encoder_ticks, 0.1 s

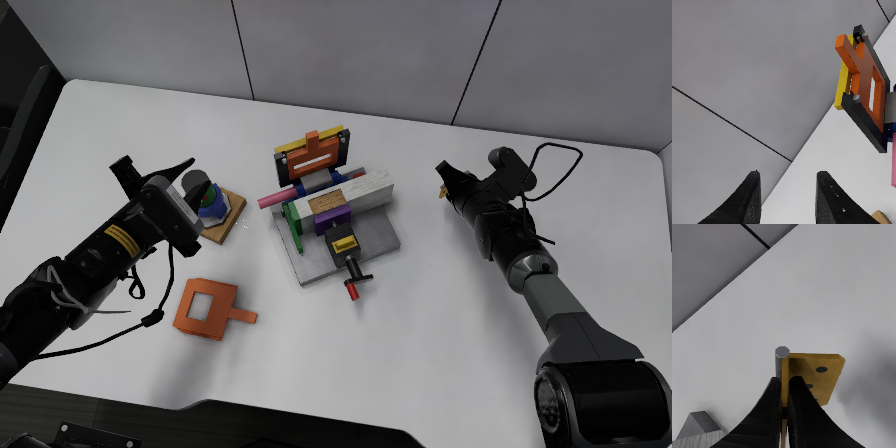R joints 15 119 -76 -4 9 52, 519 -186 104, 67 15 -73, -38 -77 -51, 3. L joints -16 74 -39 17 -11 30, 383 192 268, 89 -29 -37, -46 -58 -67, 28. Camera 101 -46 870, 38 6 -92, 16 -99 0
2221,3398,1181,1997,2150,2640,3,1870,2885,1599,2243,1926,2393,28

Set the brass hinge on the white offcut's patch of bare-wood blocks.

2235,3367,1151,2106,2247,2673,0,1878,2914,1590,2333,1856,2445,27
